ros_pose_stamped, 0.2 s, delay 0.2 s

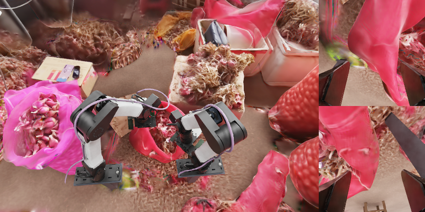R 98 -170 274, -6 -15 -99, -73 -66 15, 87. L 240 36 296, 33 14 -93, 8 -99 -12, 86. Camera -185 -41 1190, 52 -3 -85, -7 -100 -1
right_pose: {position: {x: 0.0975, y: -0.1704, z: 0.2739}, orientation: {x: 0.912, y: -0.402, z: 0.002, w: 0.083}}
right_gripper: {position: 0.0869}
left_pose: {position: {x: 0.2397, y: 0.0359, z: 0.2964}, orientation: {x: -0.983, y: -0.029, z: -0.170, w: 0.065}}
left_gripper: {position: 0.0862}

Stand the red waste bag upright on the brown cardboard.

right_pose: {position: {x: 0.1176, y: -0.1598, z: 0.2349}, orientation: {x: 0.912, y: -0.405, z: 0.031, w: 0.047}}
right_gripper: {position: 0.0870}
left_pose: {position: {x: 0.2461, y: 0.0296, z: 0.2550}, orientation: {x: -0.982, y: -0.033, z: -0.181, w: 0.050}}
left_gripper: {position: 0.0870}
